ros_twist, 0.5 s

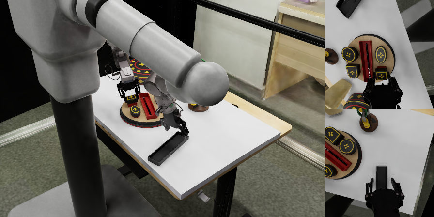R 262 -209 58, 33 10 -94, 27 -96 -1, 65. L 266 78 55, 8 -18 -98, -91 39 -15, 42. Camera -359 -932 783, 51 66 -55, 79 -61 0

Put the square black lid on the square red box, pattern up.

right_twist: {linear: {x: 0.000, y: 0.000, z: 0.000}, angular: {x: 0.00, y: 0.00, z: 0.00}}
right_gripper: {position: 0.066}
left_twist: {linear: {x: 0.001, y: -0.006, z: -0.010}, angular: {x: 0.29, y: 0.09, z: -0.01}}
left_gripper: {position: 0.000}
